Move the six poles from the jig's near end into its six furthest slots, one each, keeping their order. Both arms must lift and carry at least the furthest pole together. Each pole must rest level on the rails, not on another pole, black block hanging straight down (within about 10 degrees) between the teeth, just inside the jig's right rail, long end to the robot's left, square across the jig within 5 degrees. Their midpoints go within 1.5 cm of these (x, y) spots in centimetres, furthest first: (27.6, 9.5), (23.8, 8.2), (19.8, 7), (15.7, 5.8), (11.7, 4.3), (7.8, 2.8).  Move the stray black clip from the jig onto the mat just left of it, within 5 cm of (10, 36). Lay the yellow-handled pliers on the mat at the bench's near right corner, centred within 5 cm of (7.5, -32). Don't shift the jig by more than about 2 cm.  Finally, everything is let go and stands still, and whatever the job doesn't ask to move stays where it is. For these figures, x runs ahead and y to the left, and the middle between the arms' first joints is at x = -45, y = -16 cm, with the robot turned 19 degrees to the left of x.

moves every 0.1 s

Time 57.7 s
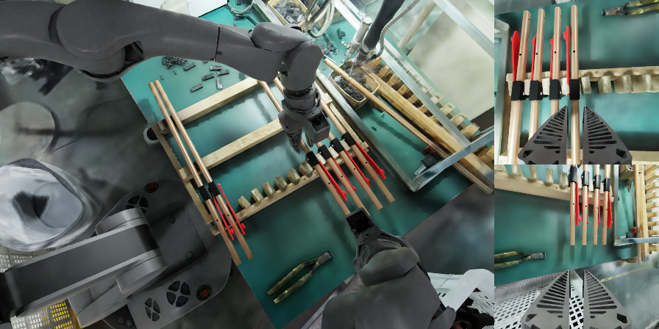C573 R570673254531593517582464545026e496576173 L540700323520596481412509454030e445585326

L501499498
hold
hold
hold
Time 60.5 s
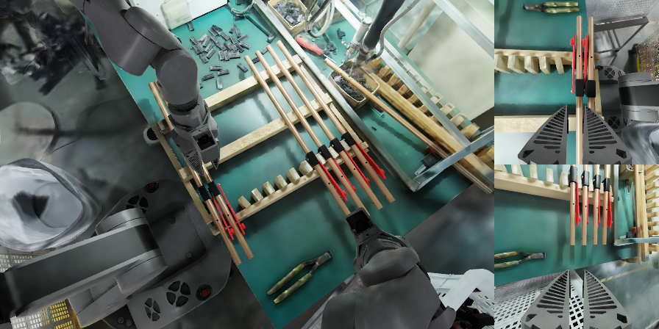C573 R570673254531593517582464545026e496576173 L473691305506596474413492452030e407578370

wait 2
L499507496501500499500
L499515493502500497500
L497518493
L497516494
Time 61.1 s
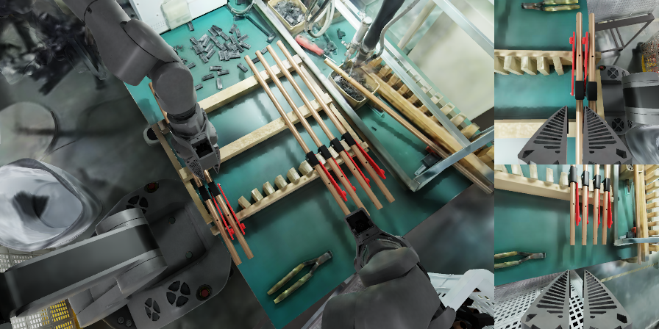C573 R570673254531593517582464545026e496576173 L473696303509596475413496452030e408581370

L499511496e506498497
L501508498e506494497
L500500500
L500500500
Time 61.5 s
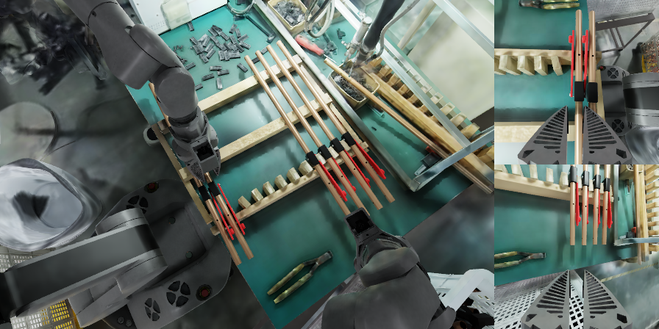C573 R570673254531593517582464545026e496576173 L473697302509596475413495452030e409581370

L497499502
L499497503
L500498503
hold
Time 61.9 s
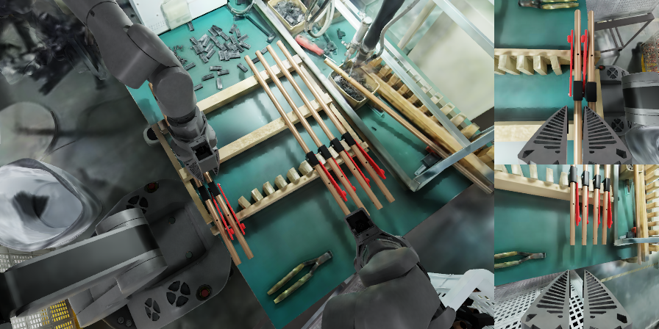C573 R570673254531593517582464545026e496576173 L473697302509596475413495452030e408581370

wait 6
L502501501
L504502502
L504503501
L505504498
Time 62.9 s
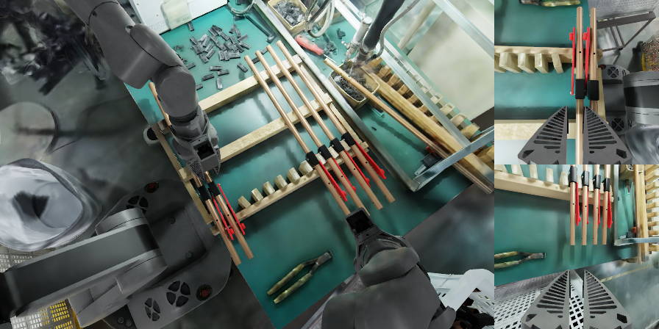C573 R570673254531593517582464545026e496576173 L473698303508597475413495451031e409581370

L504505498501504497500e504492498
L504505498503508493500e501490499
L506498497502506494495
L504497498500502497495
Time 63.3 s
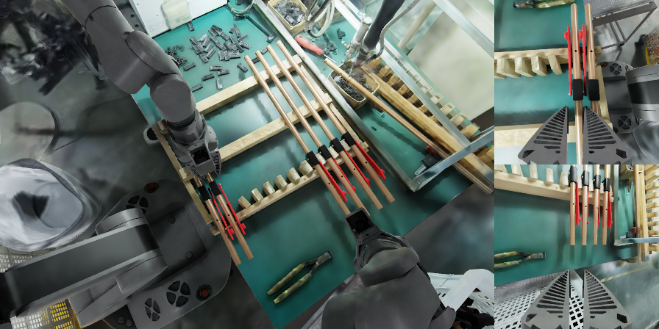C573 R570673254531593517582464545026e496576173 L474699303512597477410501457029e410579369

L502499499500501499491
L502500499500501500491
L502500499500500500491
L502500499500500499491
